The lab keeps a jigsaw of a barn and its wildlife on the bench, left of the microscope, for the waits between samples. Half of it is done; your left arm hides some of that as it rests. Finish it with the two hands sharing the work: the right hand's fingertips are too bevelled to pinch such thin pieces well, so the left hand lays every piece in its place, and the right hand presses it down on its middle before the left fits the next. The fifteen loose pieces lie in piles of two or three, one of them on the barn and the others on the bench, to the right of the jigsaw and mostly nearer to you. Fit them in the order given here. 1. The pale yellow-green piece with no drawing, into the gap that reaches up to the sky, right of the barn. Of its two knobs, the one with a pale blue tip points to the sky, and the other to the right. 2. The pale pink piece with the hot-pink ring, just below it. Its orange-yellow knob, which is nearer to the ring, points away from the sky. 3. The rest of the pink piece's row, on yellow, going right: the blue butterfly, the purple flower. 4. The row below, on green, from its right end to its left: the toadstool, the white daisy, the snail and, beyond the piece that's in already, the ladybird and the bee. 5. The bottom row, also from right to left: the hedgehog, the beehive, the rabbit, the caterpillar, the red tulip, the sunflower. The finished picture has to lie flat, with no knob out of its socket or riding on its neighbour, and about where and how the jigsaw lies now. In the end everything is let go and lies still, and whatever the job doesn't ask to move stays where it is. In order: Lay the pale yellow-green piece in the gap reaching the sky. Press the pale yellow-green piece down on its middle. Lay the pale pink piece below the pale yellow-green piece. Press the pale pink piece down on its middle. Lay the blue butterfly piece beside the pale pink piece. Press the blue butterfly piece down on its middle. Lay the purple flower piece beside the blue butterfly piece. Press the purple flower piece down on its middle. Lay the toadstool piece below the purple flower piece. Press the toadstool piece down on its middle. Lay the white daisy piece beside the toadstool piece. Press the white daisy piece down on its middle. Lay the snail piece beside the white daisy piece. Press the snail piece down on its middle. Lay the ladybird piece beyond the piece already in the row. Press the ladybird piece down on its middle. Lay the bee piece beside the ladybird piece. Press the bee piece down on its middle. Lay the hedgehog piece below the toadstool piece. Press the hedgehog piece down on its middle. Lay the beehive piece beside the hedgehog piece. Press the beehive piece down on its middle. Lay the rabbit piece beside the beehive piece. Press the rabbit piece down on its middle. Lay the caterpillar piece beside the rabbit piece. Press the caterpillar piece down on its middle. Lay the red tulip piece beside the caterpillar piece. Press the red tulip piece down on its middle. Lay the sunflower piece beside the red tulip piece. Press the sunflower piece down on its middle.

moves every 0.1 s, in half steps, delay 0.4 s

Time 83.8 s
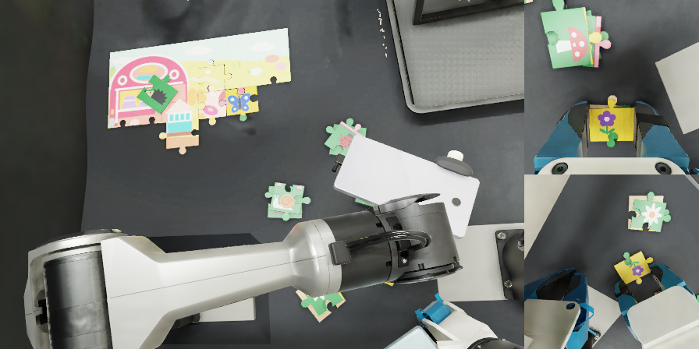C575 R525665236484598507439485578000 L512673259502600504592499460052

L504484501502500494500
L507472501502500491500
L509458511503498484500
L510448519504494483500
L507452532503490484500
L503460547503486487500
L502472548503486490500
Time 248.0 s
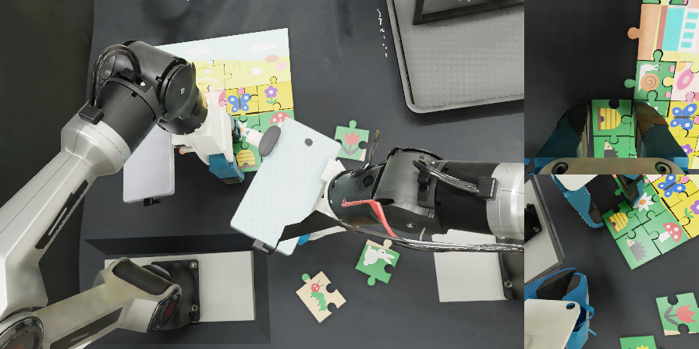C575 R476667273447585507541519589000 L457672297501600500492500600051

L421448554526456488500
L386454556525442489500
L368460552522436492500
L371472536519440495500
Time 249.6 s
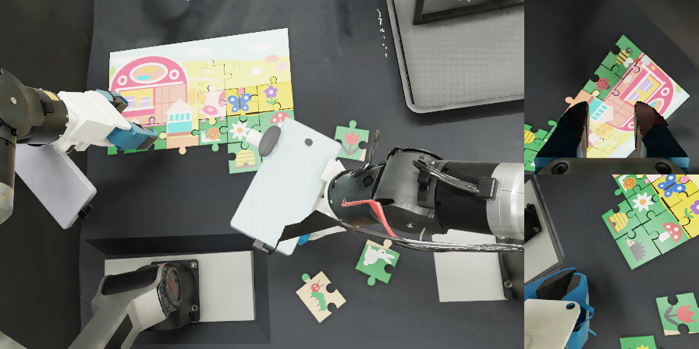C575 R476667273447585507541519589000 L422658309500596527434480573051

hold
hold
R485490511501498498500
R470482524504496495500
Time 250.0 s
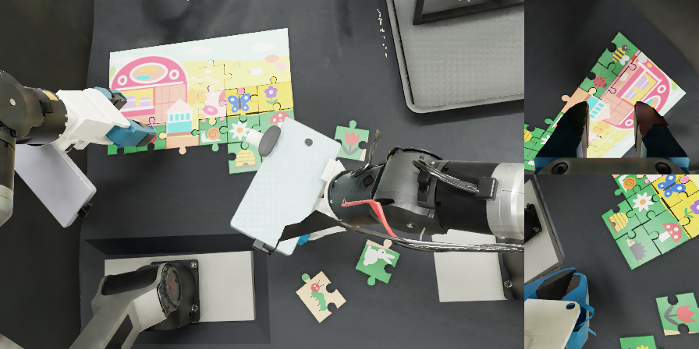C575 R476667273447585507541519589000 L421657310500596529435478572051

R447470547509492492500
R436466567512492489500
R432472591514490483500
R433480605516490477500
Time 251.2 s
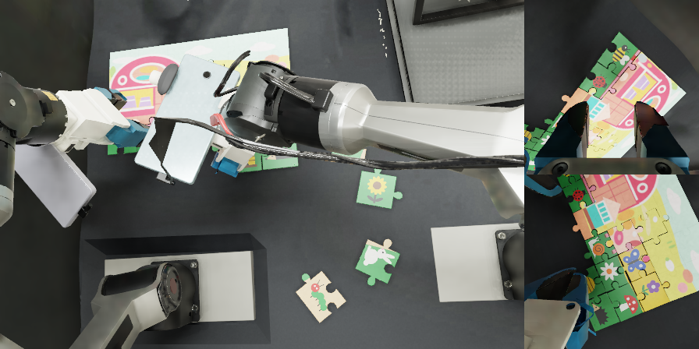C575 R456666297463592513537502593000 L421657310500596529435478572051

R514524499498500493500
R514522499498500493500
R514522499498500493500
R515524497498500493500
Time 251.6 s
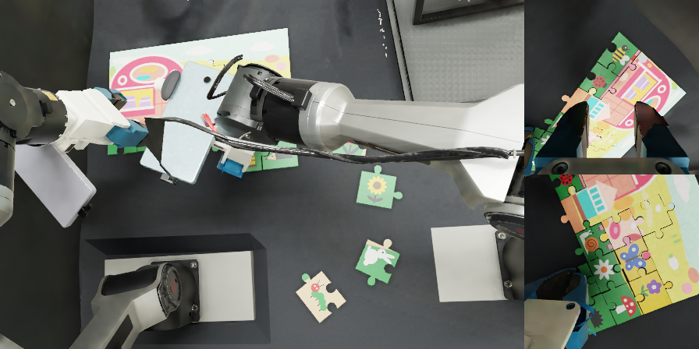C575 R458672298469594511536501593000 L421657310500596529435478572051

R515522497498500493500
R517522498498500493500
R517522498498500493500
R518522497498500493500
R517522498498500493500
R517522498498500493500
R511506499500500497500
R507490501502500501500
R503478503502500504500
R500468503503500505500
R496444505505500512500
R492418506509500518500
R489424507507500516500
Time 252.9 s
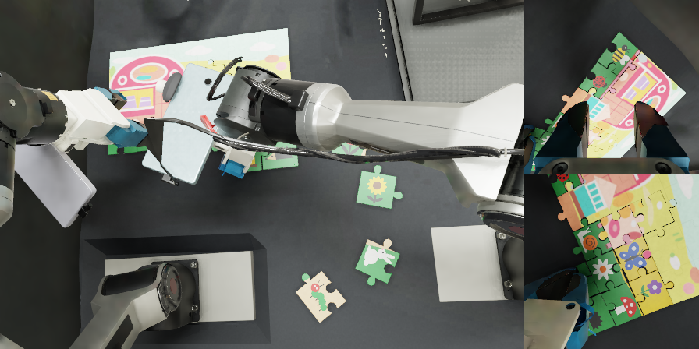C575 R458673298470595511536501593000 L421657310500596529435478572051

R488440505505500512500
R492460504504500508500
R492464504504500508500
R491464505504500508500
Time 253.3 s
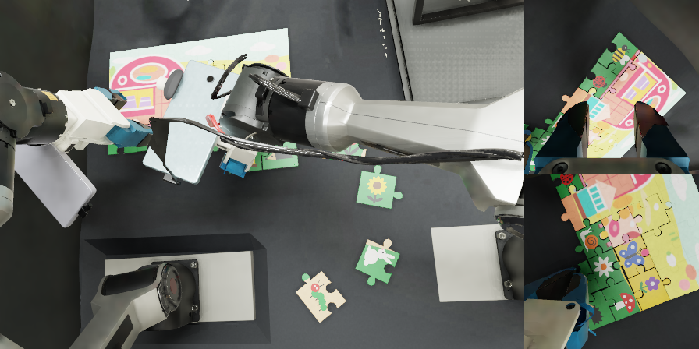C575 R458669298467594512536501593000 L421657310500596529435478572051

R491464505504500508500
R492470504502500507500
R493480505
R495488503
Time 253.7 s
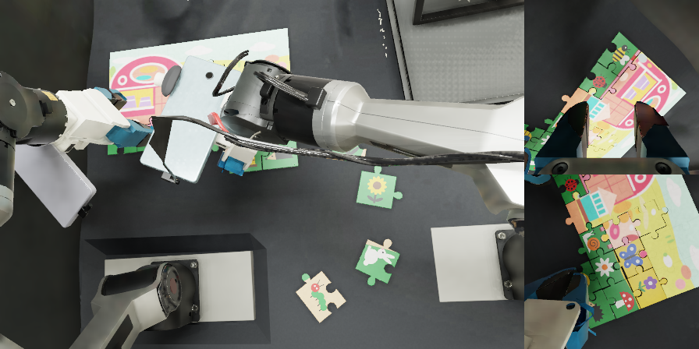C575 R458667298466593513536501593000 L421657310500596529435478572051

R497494500
hold
hold
hold
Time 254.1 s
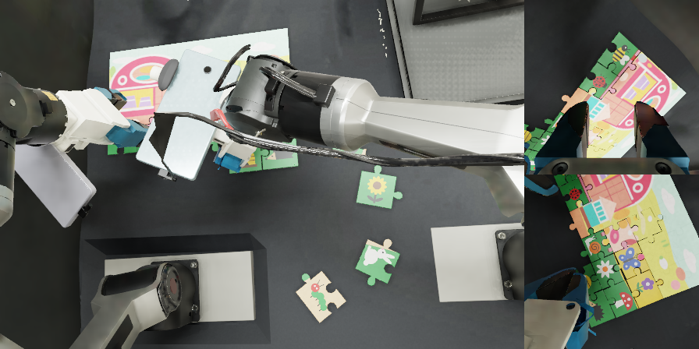C575 R457663299463592514536501593000 L421657310500596529435478572051

hold
R502502476501496498500 L500500500500500500506
R506502453500492497500 L500500500500500500506
R515504416498486493500
R528510388496480489500
R545514368497476485500 L518492507503514505500
R557516360497474482500 L537484512506528508500
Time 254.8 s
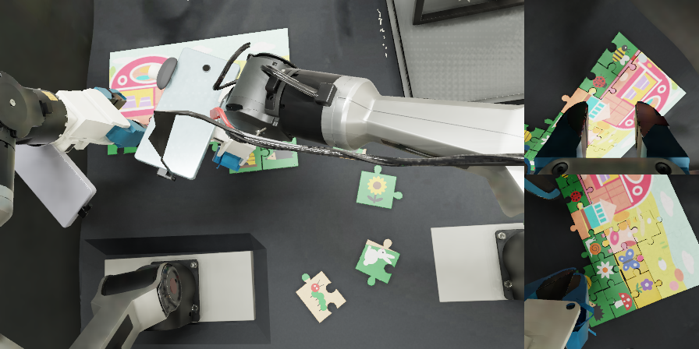C575 R457662298463592514535500594000 L421657310500596529435478572055

R570516360500472482500 L571482518508554512500
R579518365500472482500 L596482523507574516500
R591518373503470481500 L613484521507586519500
R600518380504470480500 L618488518507590519500
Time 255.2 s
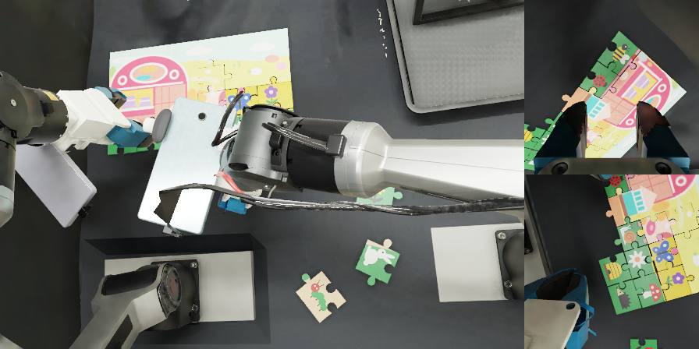C575 R460662280465593508524500597000 L423657310501596529437478574056

R612518390505470481500 L620496503506590521500
R621518398508468481500 L620500496506590521500
R631520414511468481500 L622502485506590521500
R638520425513466482500 L623504478506592521500
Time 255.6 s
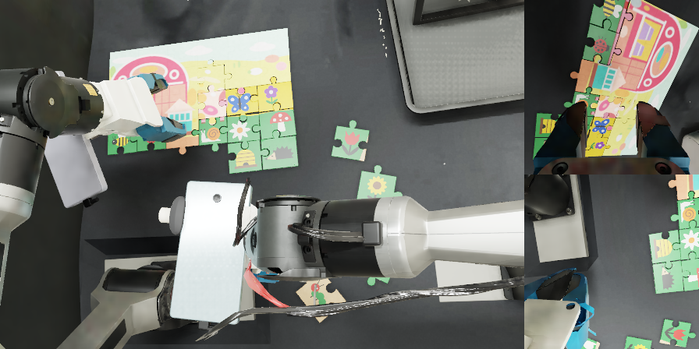C575 R471662258472596503506499600000 L439654312506595531472472592056

R647522446515464482500 L620506465506592521500
R653522461517462483500 L618508458506592521500
R642522483518466484500 L616512446509590520500
R629520498519468487500 L614514439509590520500
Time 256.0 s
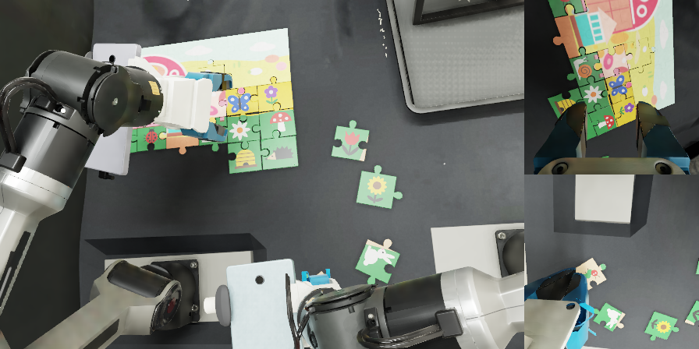C575 R490663240480598501486496599000 L459654310513595529523469592056

R598518511518476491500 L610516428510590519500
R572516516515482494500 L605516421510592519500
R541512516511490496500 L598518410510592519500
R521510515507496498500 L594520403510592519500
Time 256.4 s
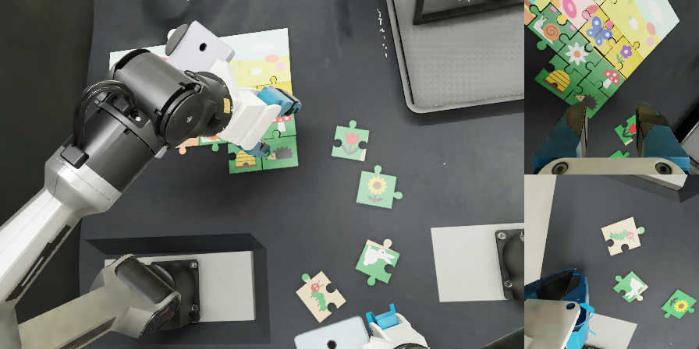C575 R512665231486599504464491593000 L478656302517596523569472567056

R511508515 L584524396510590519500
R510508513 L578528388510590519500
R508508512 L559530401509576518500
R508508512 L542530415506564515500
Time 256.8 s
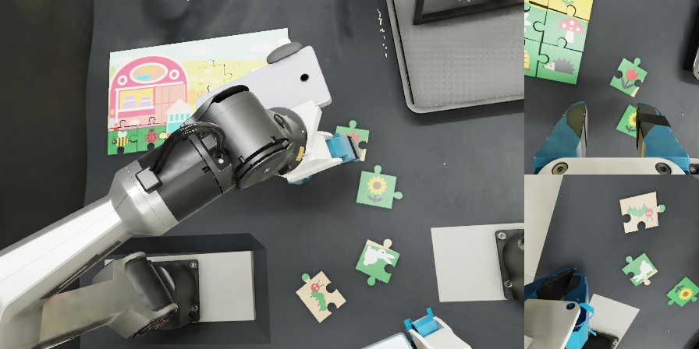C575 R522666232487599508455487588000 L495659287519597517595477523056

R507508511 L525532442501540514500
R505504507 L514534462497526516500
R502502504 L509530474496514515500
L504528477496510515500
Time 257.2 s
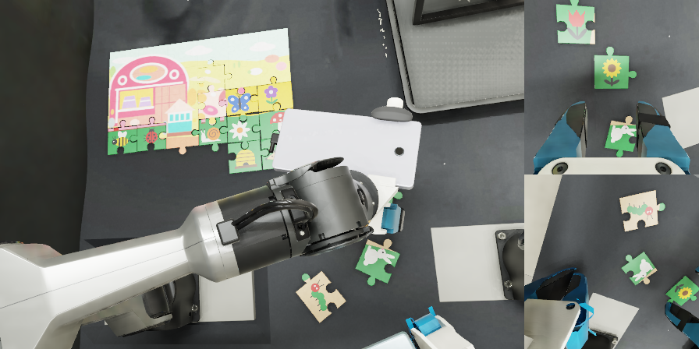C575 R522666232487599509455486588000 L507663270517598512596486476056

L498522477497508513500
L494518479495506512500
L493512484497504510500
L492508488498504509500
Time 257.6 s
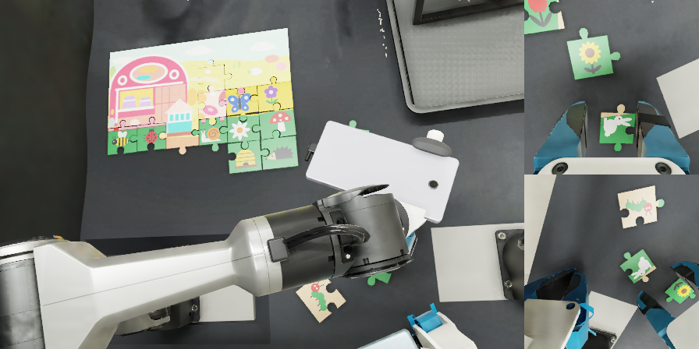C575 R523667233488599510455486588000 L511668265513599509592492463056

L492506491499504507500
L492504491
L492504494
L492504494
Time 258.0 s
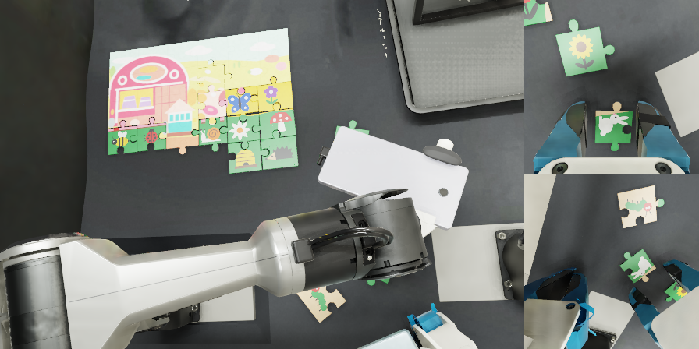C575 R523667233488599510455486588000 L512670263510599507592494461056

L494504495
L495502496
hold
hold
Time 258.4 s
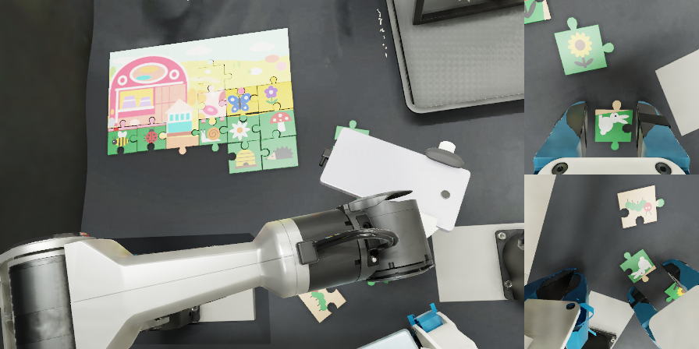C575 R523667233488599510455486588000 L511671262508599507591495460056

hold
hold
L500502500
L501502498496500502500
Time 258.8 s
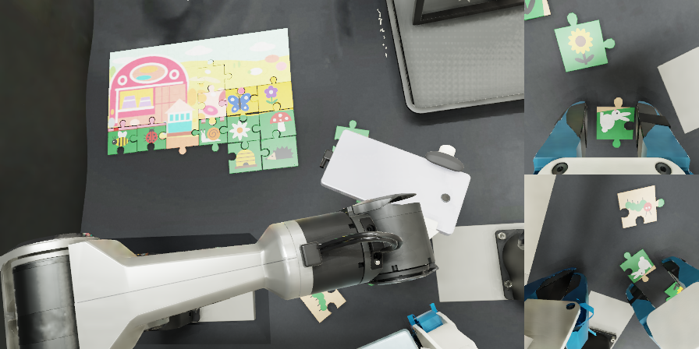C575 R523667233488599510455486588000 L511671261507600507591496459056

L501508496495502503500
L502512491495502506500
L501512490495502506500
L501512490495502506500
L499508492
L499506492
L499506494497500503500
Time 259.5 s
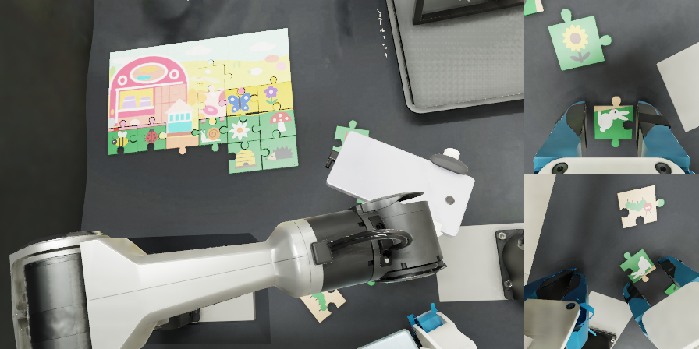C575 R523667233488599510455486588000 L511672260505600505591498458056

L498506496
L499506494
L499506494
L499506494
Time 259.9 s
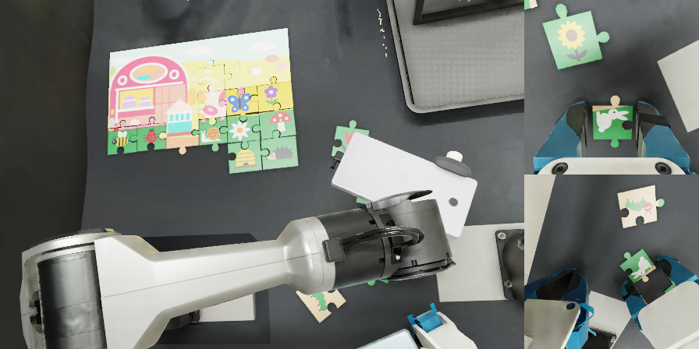C575 R523667233488599510455485588000 L511673260503600504590499457056

L499506494
L499506494499500502483
L499506494499500502483
L501506496499500502490
L500504497499500502495
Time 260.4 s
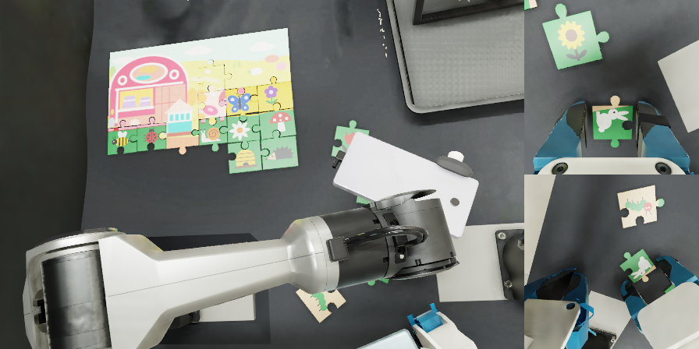C575 R523667233488599510455485588000 L511673260502600503590500457057

L500504497500500500495
L498504499500500500495
L498502499500500500505
L498498499
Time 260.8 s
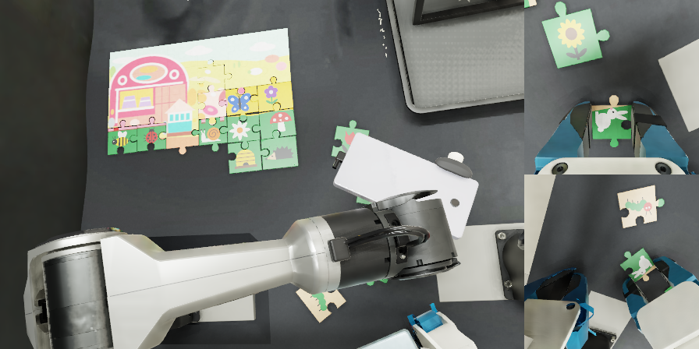C575 R523667233488599510455485588000 L511673259501600503590500457045

L501488498501500496500
L504476498502500491500
L504458508502498486500
L504440524504494480500
L498438543507488480500
L487444559507482482500
L481458560506482487500
L479468556506484490500
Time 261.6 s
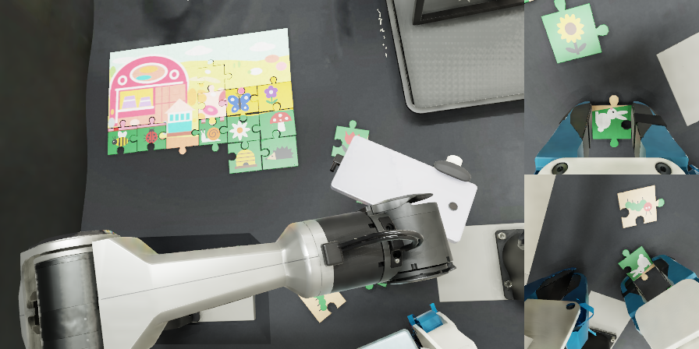C575 R523667233488599510455485588000 L511671258504600502590498456045

L488476539506490492500
L494480529505494494500
L501482521505496494500
L501482521505496494500
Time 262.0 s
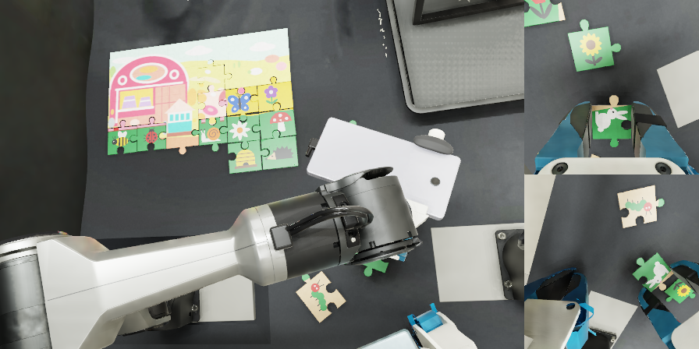C575 R523667233488599510455485588000 L509665264510599504593492463045

L502484520505498494500
L502482520505498494500
L502486517504498495500
L503492513
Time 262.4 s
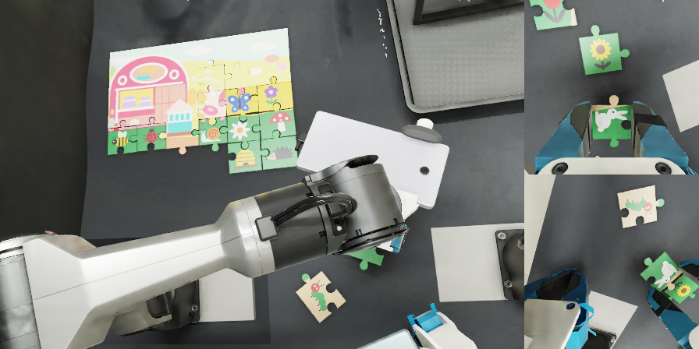C575 R523667233488599510455485588000 L507665265511599504594491466045

L502496507
L503496503
L503498503
L503498500
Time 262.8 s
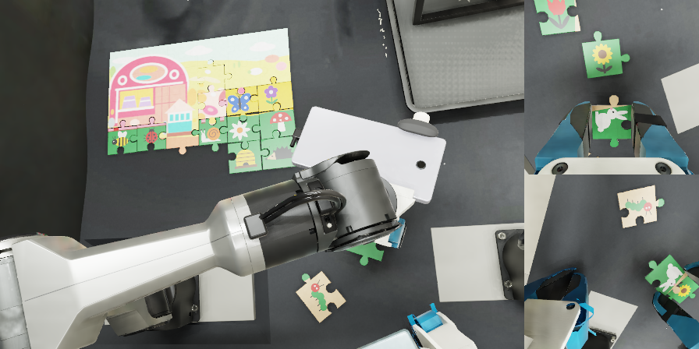C575 R523667233488599510455485588000 L507663267513599506594490467045

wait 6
L487490518501486496500
L472482537501470493500
R483506486489508501500 L439478567501442490500
R465510471480516502500 L411482588499418489500
R425512458467530509500 L390490591496406489500
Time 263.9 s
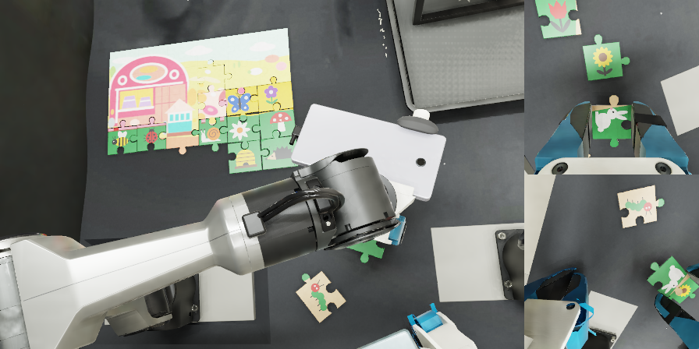C575 R523667233488599510455485588000 L507662268513599506594489467045

R393510447456538515500 L384496586496402489500
R361502460451546524500 L382502573495402488500
R345494477454548530500 L378506565496402486500
R337484508462550533500 L377512554496402486500
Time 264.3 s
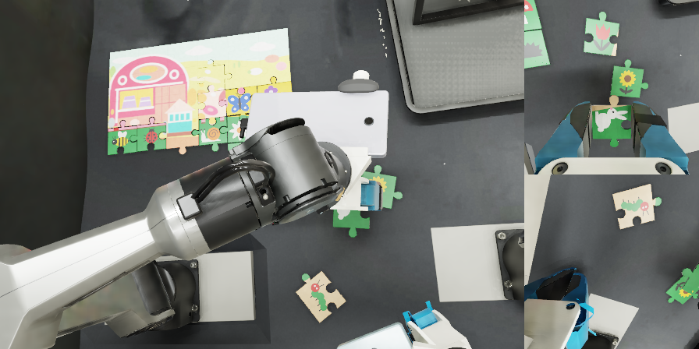C575 R520668233489599507460489591000 L499658278517598512598483497045

R337478530468550536500 L376516545496402486500
R346472557475550536500 L377522532496402486500
R353468576479548537500 L377524522496402486500
R367466594486548538500 L379528511496402486500
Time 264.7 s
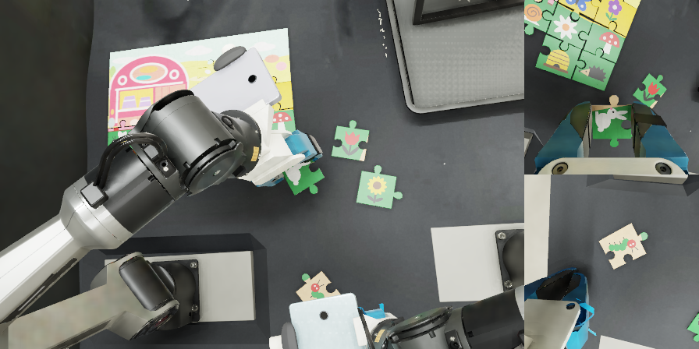C575 R501670229478597488485508599000 L479657291516597521584476549045

R375464609491548536500 L380532504495402488500
R396466609493544533500 L403534497492418491500
R414468606497538529500 L423536493490432494500
R436472582499528523500 L458536494483460499500
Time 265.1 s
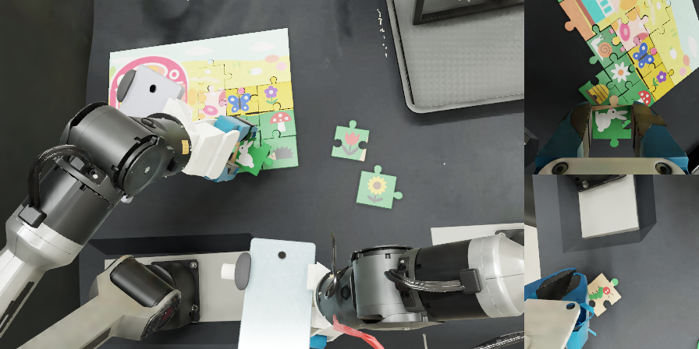C575 R479668238458590485510521597000 L460659296510596527544471585045

R453474565500522518500 L481536495476478501500
R468480538500514513500 L497534495475492502500
R478482520499508510500 L504530493475496502500
R483486512501504508500 L506526490477498502500
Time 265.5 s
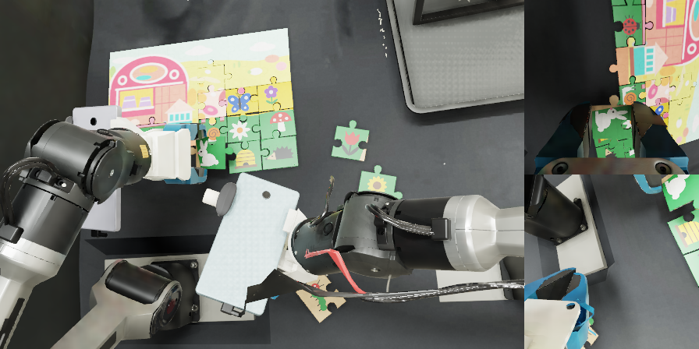C575 R465665254444582493528527592000 L445663296503596526502474596045

R485486508502504507500 L505520488482498500500
R487486510502504507500 L503516487484498500500
R488486508499504507500 L503512484487498500500
R488488505501502506500 L503510487490498499500
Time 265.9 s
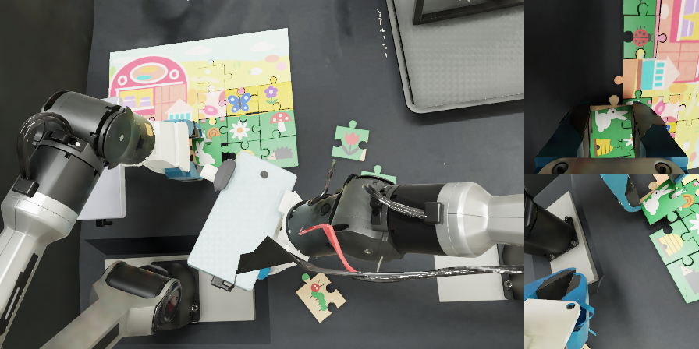C575 R462664260440580497533528590000 L443668298499599516496484599045

R492490504 L503508487493498499500
R496494502 L503508487493498499500
R499496502 L503506487493498499500
L502506488
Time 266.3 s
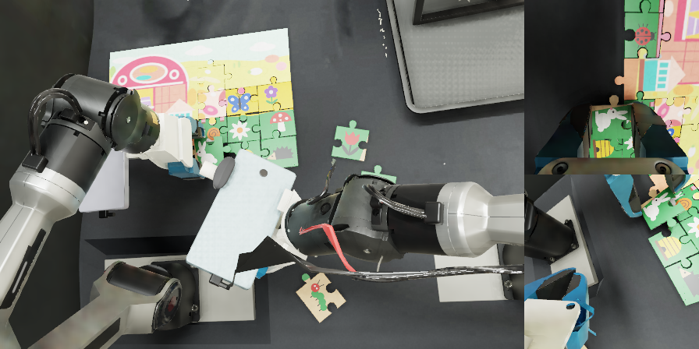C575 R461664260439579498533528590000 L443669298499599512496488599045

L501504493
hold
hold
hold
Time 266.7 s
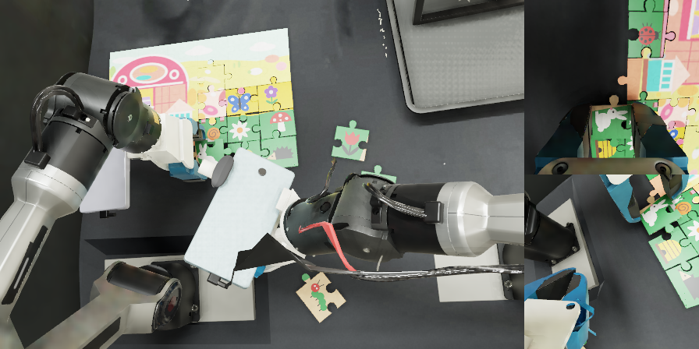C575 R460663261438578498533529590000 L443670297499600510496490599045

L500498500506500499500
L500494500512500502500
L500498500509500502500
L500502500503500503500
L497508503496500502500
L497510503492502504500
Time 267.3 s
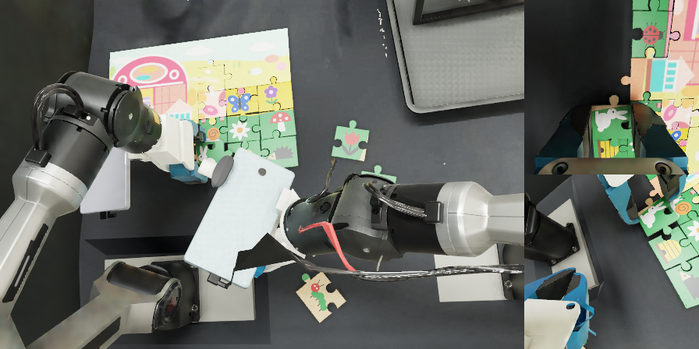C575 R460663261438578498533529590000 L443670296499600509495491599045

L499510504490502502500
L502508504492500501500
L500506500494500501500
L501506498494500501500
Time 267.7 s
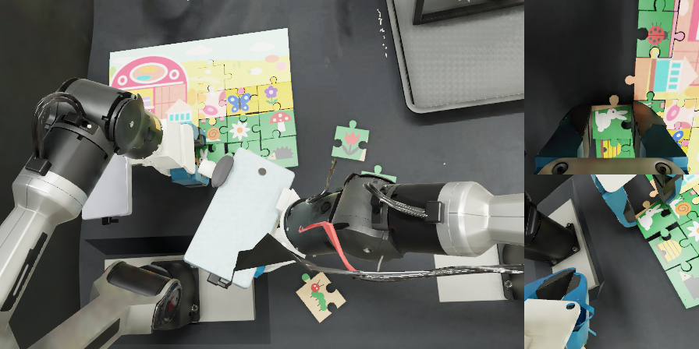C575 R460663261438578498533529590000 L444670295498600509494491599045

hold
hold
hold
hold
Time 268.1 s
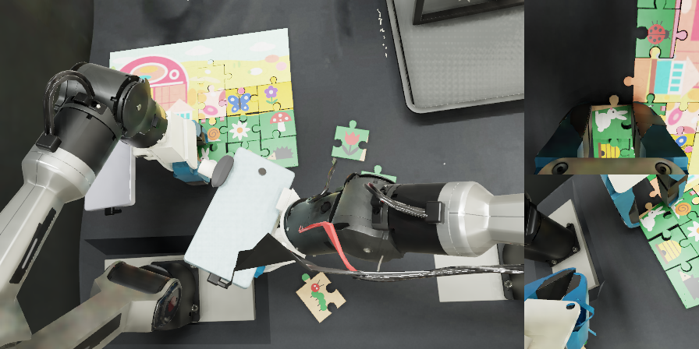C575 R460663261438578498533529590000 L444672296498600504494495600045

hold
hold
hold
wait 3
L500500500498500499514
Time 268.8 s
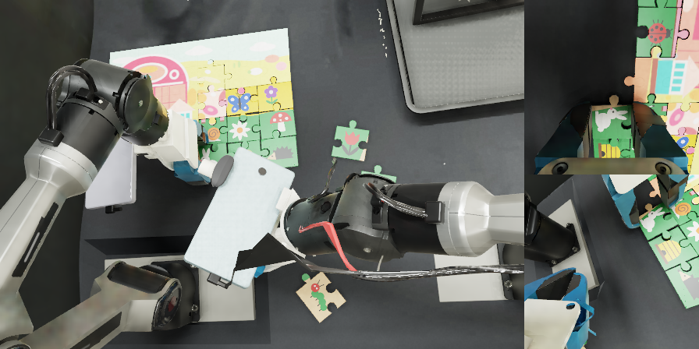C575 R460663261438578498533529590000 L444672296498600503494497600045

L500500500498500499506
hold
hold
hold
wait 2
